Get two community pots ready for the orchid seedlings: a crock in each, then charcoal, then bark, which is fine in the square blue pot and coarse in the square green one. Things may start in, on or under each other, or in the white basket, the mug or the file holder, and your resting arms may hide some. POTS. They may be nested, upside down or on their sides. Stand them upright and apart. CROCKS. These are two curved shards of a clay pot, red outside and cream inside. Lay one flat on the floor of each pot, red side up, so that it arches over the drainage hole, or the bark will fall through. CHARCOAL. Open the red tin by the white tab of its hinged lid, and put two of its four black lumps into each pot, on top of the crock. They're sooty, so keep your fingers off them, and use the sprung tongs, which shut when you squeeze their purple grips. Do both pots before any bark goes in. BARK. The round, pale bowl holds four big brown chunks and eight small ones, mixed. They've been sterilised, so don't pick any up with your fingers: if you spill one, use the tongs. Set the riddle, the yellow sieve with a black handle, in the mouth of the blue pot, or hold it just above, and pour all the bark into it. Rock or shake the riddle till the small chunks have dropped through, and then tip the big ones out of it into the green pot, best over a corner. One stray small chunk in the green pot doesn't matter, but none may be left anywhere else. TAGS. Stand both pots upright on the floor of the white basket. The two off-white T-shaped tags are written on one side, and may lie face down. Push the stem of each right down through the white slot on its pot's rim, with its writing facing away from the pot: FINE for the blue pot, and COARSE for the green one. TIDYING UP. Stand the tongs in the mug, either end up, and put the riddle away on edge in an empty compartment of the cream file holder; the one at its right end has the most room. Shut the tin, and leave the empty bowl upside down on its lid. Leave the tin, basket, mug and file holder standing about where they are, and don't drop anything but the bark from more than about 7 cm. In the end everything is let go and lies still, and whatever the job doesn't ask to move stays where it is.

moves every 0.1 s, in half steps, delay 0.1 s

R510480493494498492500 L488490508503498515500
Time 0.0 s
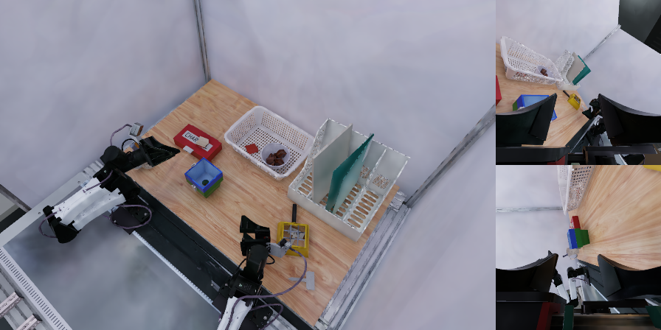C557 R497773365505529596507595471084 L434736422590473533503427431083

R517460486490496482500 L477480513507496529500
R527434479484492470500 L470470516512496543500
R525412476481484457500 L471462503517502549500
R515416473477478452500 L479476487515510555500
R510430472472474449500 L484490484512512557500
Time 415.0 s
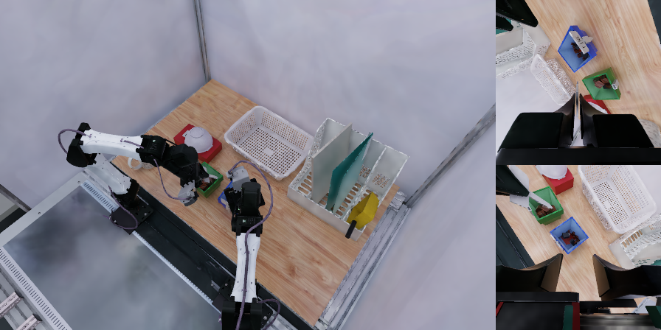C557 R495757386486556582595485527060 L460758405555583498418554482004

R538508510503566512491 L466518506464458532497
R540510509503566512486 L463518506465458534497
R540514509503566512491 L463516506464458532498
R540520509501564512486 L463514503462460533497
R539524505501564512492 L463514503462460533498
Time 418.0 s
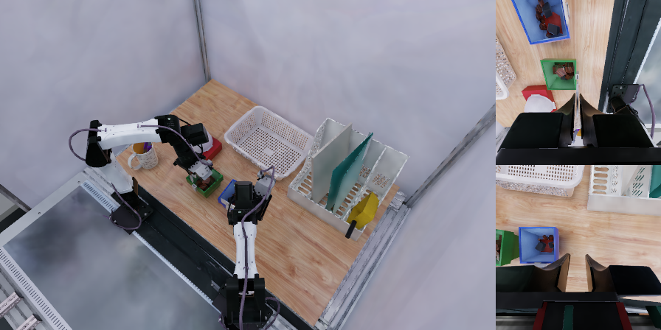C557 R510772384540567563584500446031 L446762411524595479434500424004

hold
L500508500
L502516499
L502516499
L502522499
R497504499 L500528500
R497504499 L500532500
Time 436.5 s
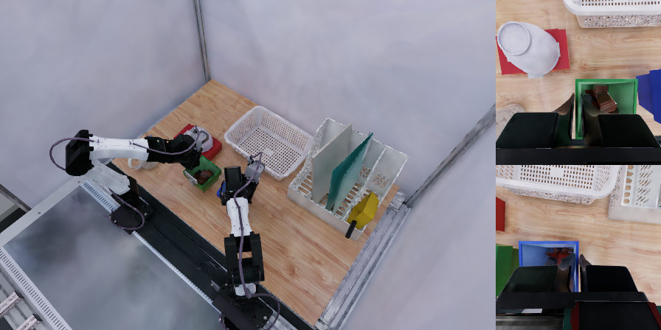C557 R502779403539567563585501447008 L447781439545572553575501434008

R501506497
R502508496
R501508494
R502506496
R501506497
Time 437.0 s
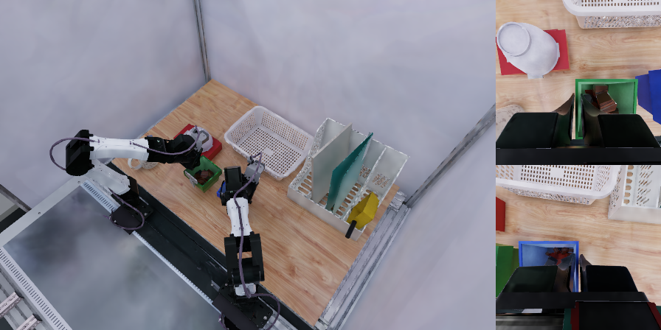C557 R502779403539567563585501447008 L447781439546572553575501434008

hold
hold
R509486506497504499493 L510484510
R519470514499506498493 L519470521502500499493
R533446524499510498493 L532450536
R542424534500512500493 L532444544501498502493
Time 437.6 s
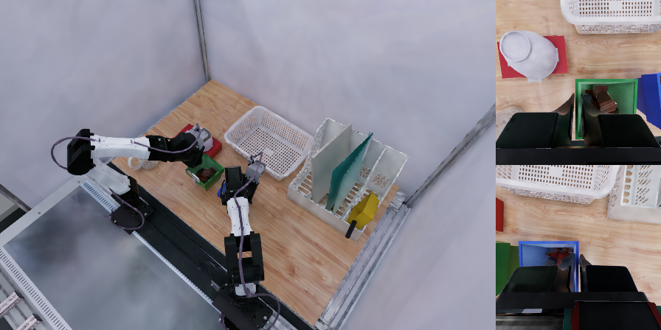C557 R503779403540568562584500446008 L451777440548570553575500434008

R546412536500514500493 L530444552
R549414532497514499493 L528446549500500507493
R549430532494512499493 L527450547498502508493
R552440534492510498493 L527454547497504509493
R557462541489508498493 L532466551495504511493
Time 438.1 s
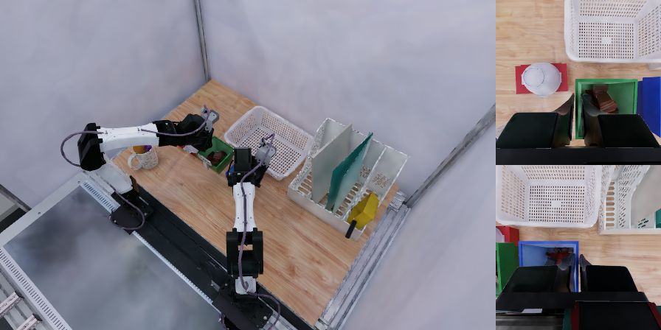C557 R512762413545564562579503438008 L461762451548566558577499437008

R557476548490504500493 L535478556495504511493
R542490537491500501493 L521498539495506511493
R537496540492496503493 L521510539493506512493
R537496547495494503493 L526514542493506512493
R527490547498494504493 L527510540494506509493
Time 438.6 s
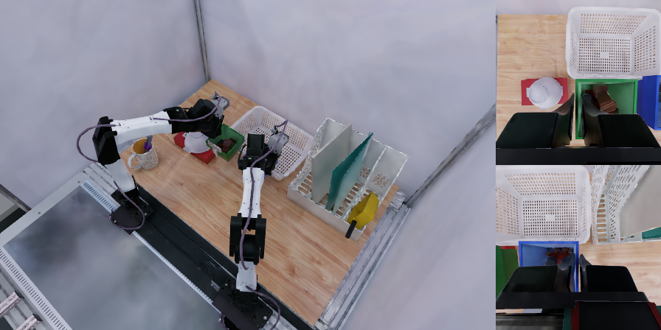C557 R524759421550566557575499434008 L471757462547566558578500437008

R534490554499494503493 L533510548496506505493
R537492557498494504493 L533510548495506506493
R529488550499494503493 L528504541496506505493
R535492551499494503493 L533504548496506505493
R535496549498494504493 L533508548496506505493
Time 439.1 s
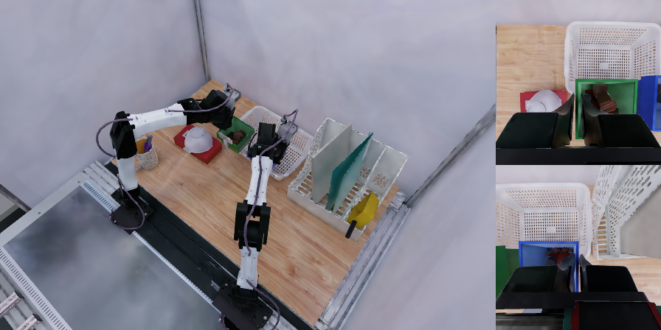C557 R532759432550566557575499434008 L480757472547566558578500437008

R526490545499494503493 L525506541496506505493
R530492547501494504493 L529510546496506505493
R529496543498494504493 L529512546495506506493
R529498550498494504493 L538512552495506506493
R530504547498494504493 L535518551495506506493
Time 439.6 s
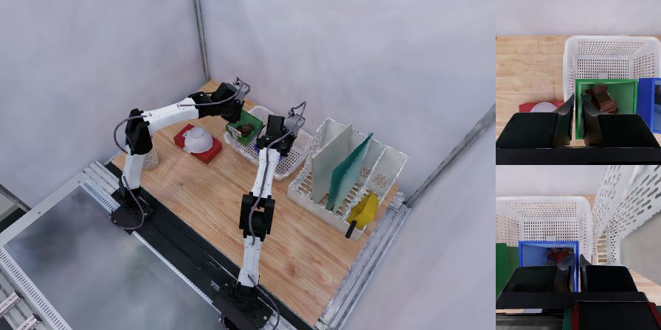C557 R540758442550565557576499435008 L490756482548565559578500437008

R521512531496494505493 L519524538493506507493
R512520521495494506493 L504532524492506510493
R504518517496494505493 L500532514491506508493
R501512516499494506493 L498530511493506507493
R498510516501496504493 L497526509495504506493
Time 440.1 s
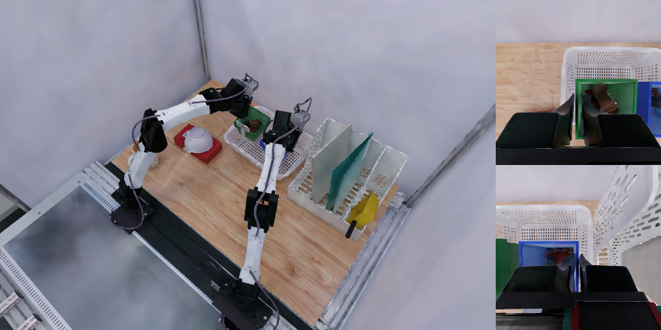C557 R545763448550566556576498435008 L497760489547566559578501437008

R500504514501496504493 L494522509496504505493
R501502512 L495518511495504503493
R502502513 L497514509497504502493
R501506512 L498516511
R501506512502496503493 L498516511
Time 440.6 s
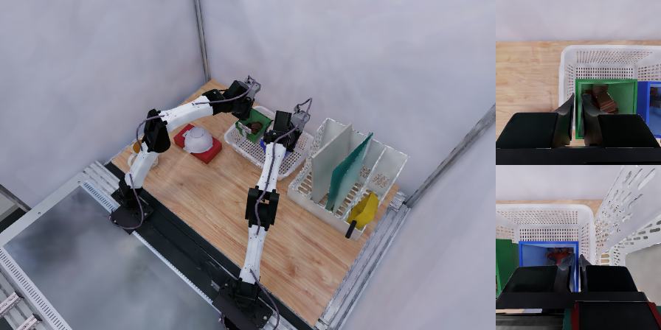C557 R546766450549567556576498435008 L498764490546568558577501437008

R500502510502496503493 L497512509
R500494510505496504493 L497506509
R498492508505496504493 L497500509
R498492508505496504493 L494498509
R497492509505496504493 L494498509
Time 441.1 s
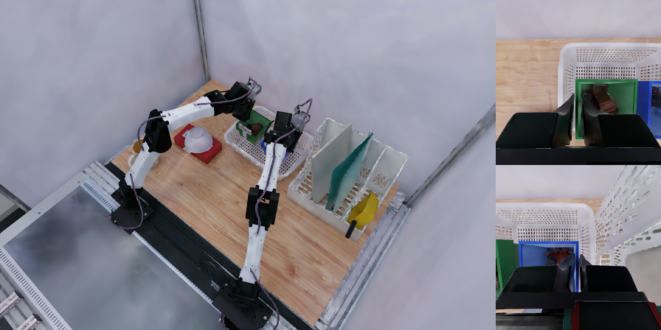C557 R546767450549567555576498435008 L499766490545569557577502437008

R497492509505496504493 L494498509
R498492508504496502493 L496498508
R498492508 L496498505
R500492507
R499492506 L502498496
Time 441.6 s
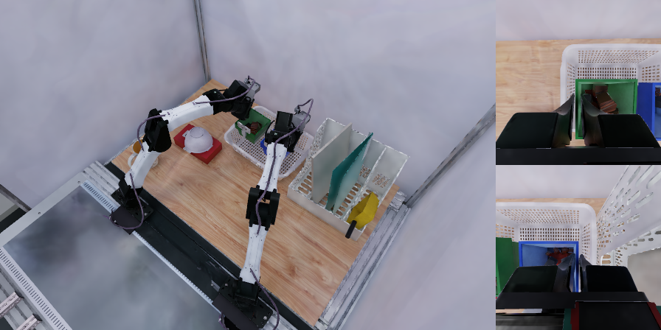C557 R546767451547568557577499436008 L498766491546569557577502436008

L502498496
hold
hold
hold
hold
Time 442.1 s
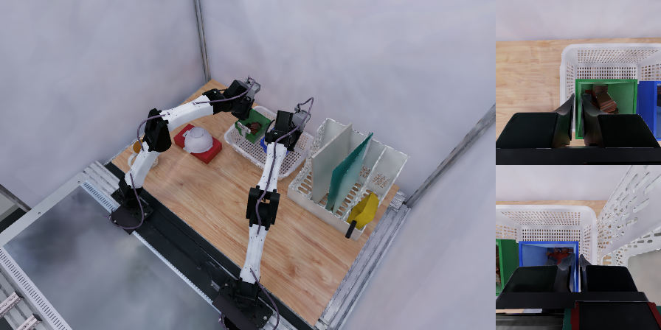C557 R546766451547567558577500437008 L498766491546569556577501436008

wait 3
R502508506504502499493 L507506503501500497493
R503518515506502498493 L513516505504500495493
R502532518 L516530506
R502544513 L512548504
R500552510 L507556500
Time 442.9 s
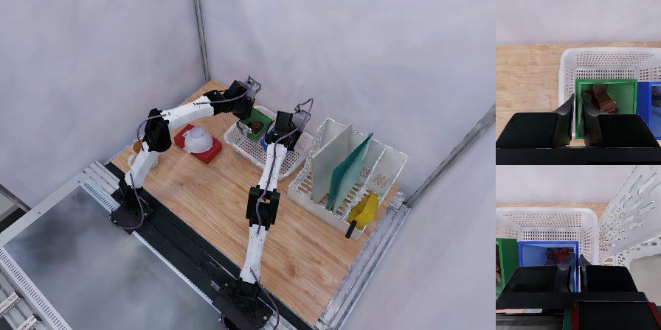C557 R546767453547565559577501437008 L500767492548566557577500436008

R500556510 L510554500
R497554509 L512554499
R498552511 L512556499
R498556508 L511568498
R499560506 L507576496
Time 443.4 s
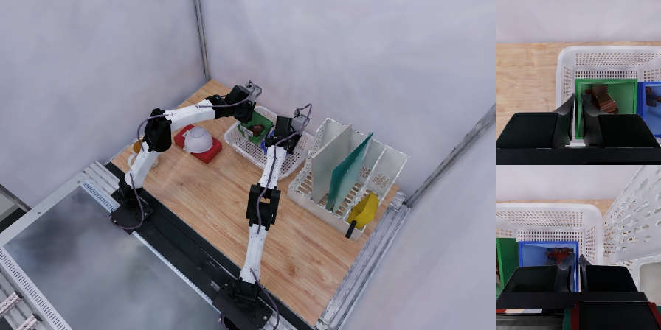C557 R546775455547565559577501437008 L501773493549565558577500436008

R497564502 L505580494496500505493
R496562501 L504580492496500505493
R496548501 L503568493496500505493
R497542499 L502562492496500505493
R499536498498502501493 L500554490
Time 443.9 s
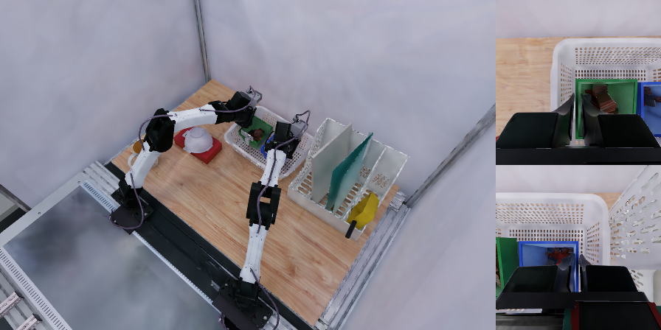C557 R547783455547565559577501437008 L501781494549565558577500436008

R497536495 L499554488496500505493
R496538493 L497556488495500506493
R493540493 L497556488495500506493
R493540490494502502493 L495556486495500506493
R493540490494502502493 L493560486494500509493
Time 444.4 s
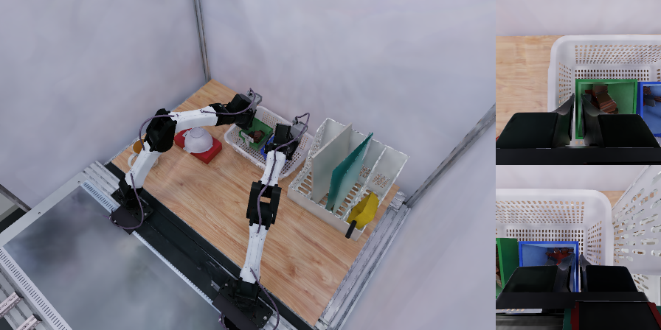C557 R547787455547565559577501437008 L502784494549565558577500436008

R493534490 L495554486494500509493
R495530489 L495548486493500507493
R493526490 L497542488495500506493
R494524492 L497538488495500506493
R494522492 L497538488495500506493
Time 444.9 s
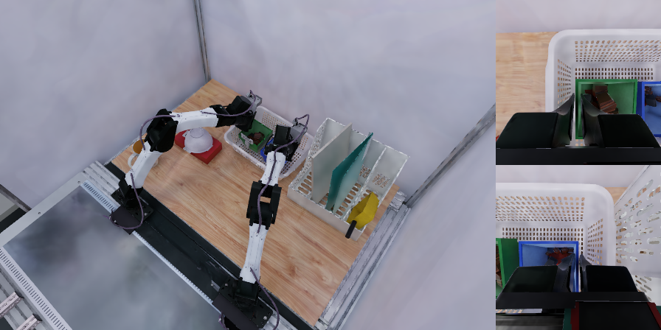C557 R547788455547566559577501437008 L501786493548566558577500436008

R496522491 L497538488495500506493
R496520491 L497536488495500506493
R498510494 L497528488496500505493
R499506496 L499516491
R499504496 L498504494
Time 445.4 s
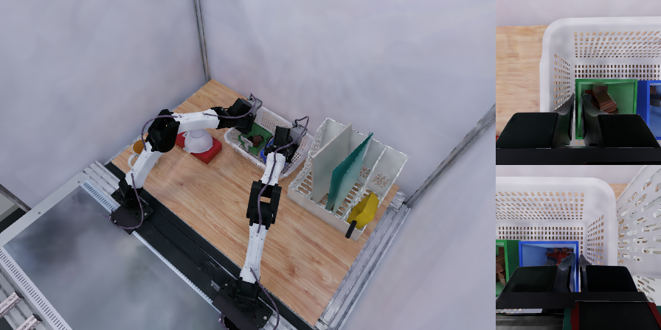C557 R546791455547566558577501436008 L501790493547568556577501436008

R499506496 L498504494
R499504496 L497502495
R499504496 L497502495
R499504496 L497502495
R499504496 L497502495
R499504496 L495502496
R499504496 L495502496
R499504496 L495502496
R498504497 L495502496
R498504497497498499515 L495502496499500503515
R498504497497500499515 L495502496499500503515
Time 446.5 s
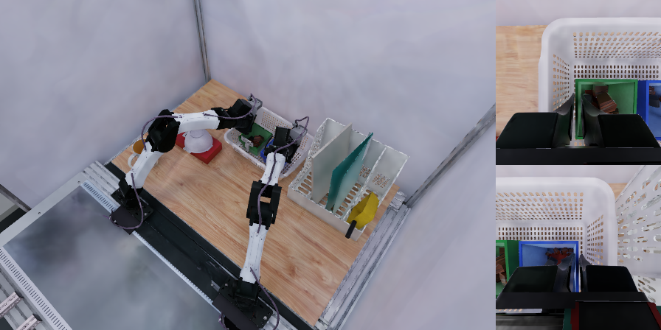C557 R547791454548566558577501436008 L501791492547568557577500436008

R498502497497500499514 L498500497499500503513
R497498499 L496492505
R496496501 L493490512
R497496502 L495490513
R498496501 L496488515
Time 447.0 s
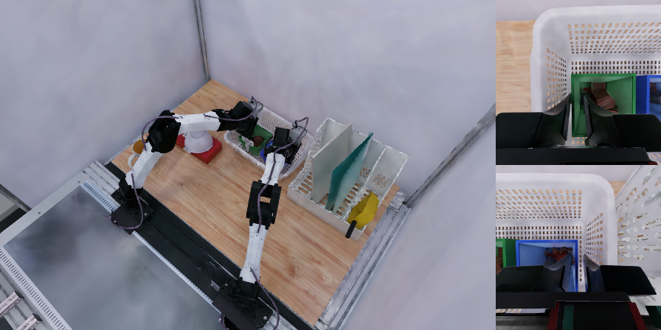C557 R547792454549567557576500435022 L501792490546569555576501435022

R498496501 L499488513
R499494503 L502486511
R498488497498498501500 L495480506500500500500
R495482489492498503500 L489474502498500504500
R495464486492498503500 L486460500496500505500
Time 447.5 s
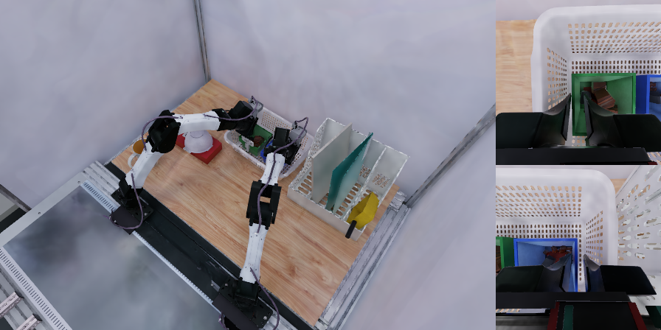C557 R546792453548568555576499435022 L501792490546570555576501435022

R497444488492498503500 L486446497495500506500
R498422494498498501500 L491422497498500504500
R499406498501498502500 L494406499500500500500
R494396495506500501500 L488396493502500496500
R489390488507500500500 L479394487502500496500
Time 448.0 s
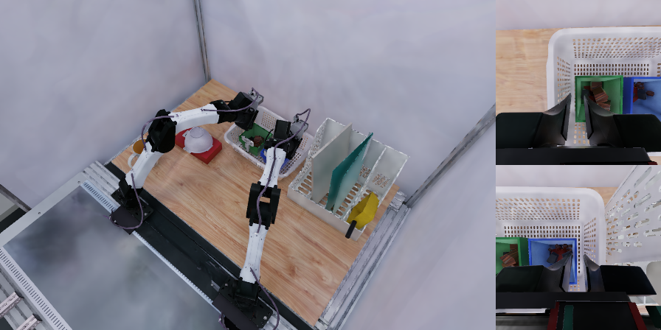C557 R546780453548568555576498435022 L501780491545570555576502435022

R475410464 L459400472
R463412443 L446402464
R456400428 L434410453
R455392419506502498500 L424430445
R458396420506504498500 L422452442496500505500
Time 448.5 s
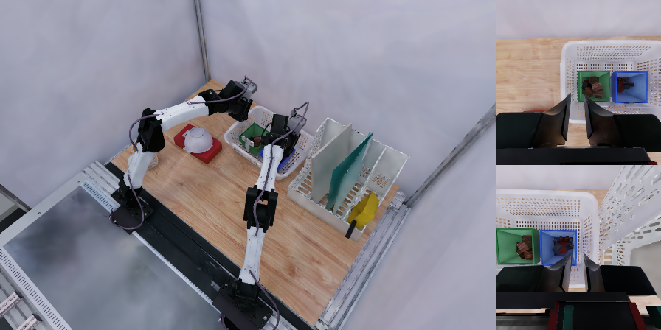C557 R541768446547570555577498437022 L493760486547568556576500435022

R459412419504504499500 L425466442496500508500
R462426427504504499500 L432470447497500507500
R463436431 L437468451498500504500
R477452452 L459482465
R490468471 L479498476
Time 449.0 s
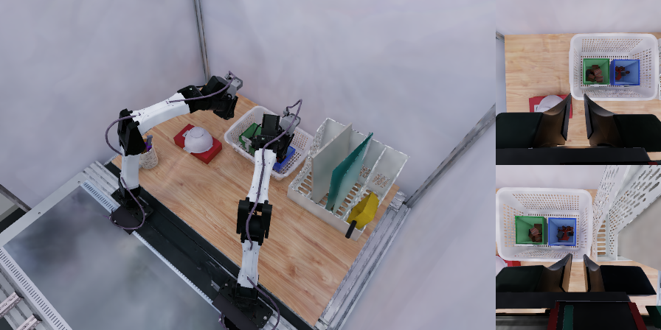C557 R532752434547568557578499437022 L480748478548567557577500436022

R501488480 L494518485496500505500
R504498485 L498534487494500509500
R504498488 L499534488494500509500
R504496488 L500530490495500506500
R503494491 L503524493
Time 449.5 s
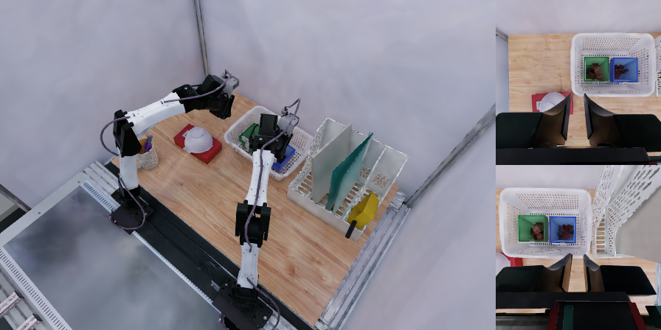C557 R531750432547568557577499437022 L478746476547567557577501436022

R504488492 L503516498
R504486495 L506508501
R502488496 L506502501
R502494499 L504502502
L505502504
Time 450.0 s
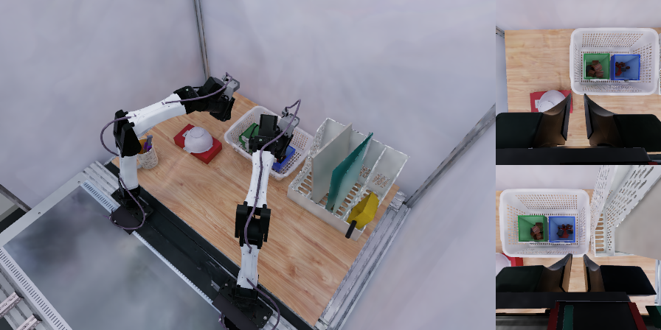C557 R531748431548567557577500436022 L478748475546569556577501436022

R499506503 L505502504
R499506503 L502502503
R499506503 L502498503
R501506502 L502494503
R499506503 L501494502
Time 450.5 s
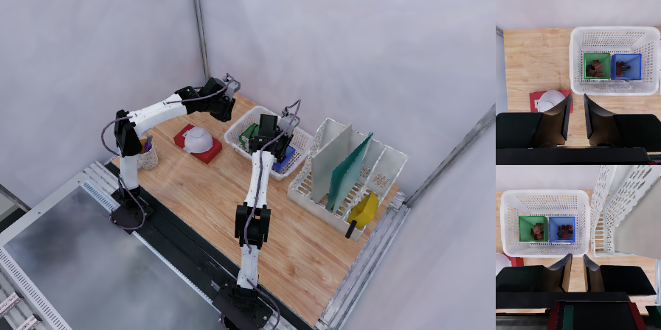C557 R531748431548567557577500436022 L478749475546569556577501436022

R499506503 L501494502
R499506503 L502494503
R501506502 L501494502
R499506503 L501494502
R499506503 L501494502
R499506503 L501496502
R501506502 L501496502
R501506502 L500496500
R499504503
R499502503
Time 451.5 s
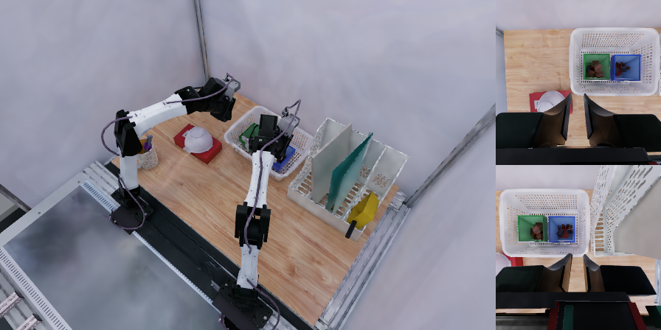C557 R531748431548567557577499436022 L478749476546569556577501436022

R499502503
hold
hold
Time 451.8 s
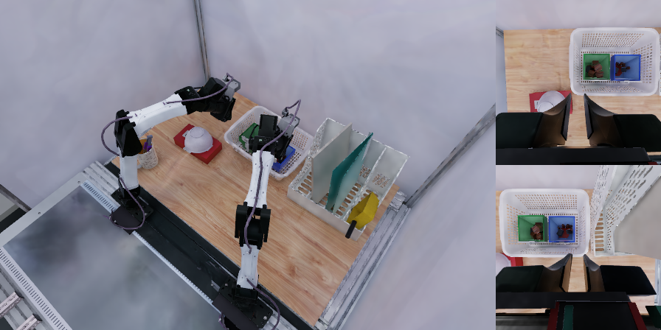C557 R531749431548567556577499436022 L478749476546569556577501436022

done
